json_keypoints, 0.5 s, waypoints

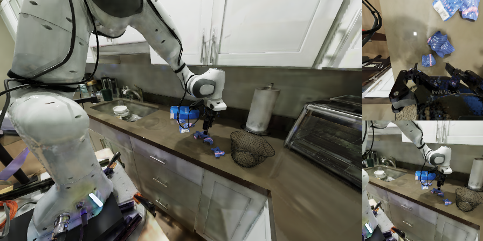R 587 -115 83, 1 3 -100, 96 29 2, 88. Camera 50 -420 448, 63 63 -45, 71 -71 1
{"arm": {"points": [585.6, -119.0, 202.4, 535.4, -130.8, 81.4, 638.7, -100.1, 83.6]}}

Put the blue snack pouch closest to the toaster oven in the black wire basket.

{"arm": {"points": [593.2, -124.6, 125.9, 540.7, -136.9, 6.0, 645.7, -112.9, 5.9]}}
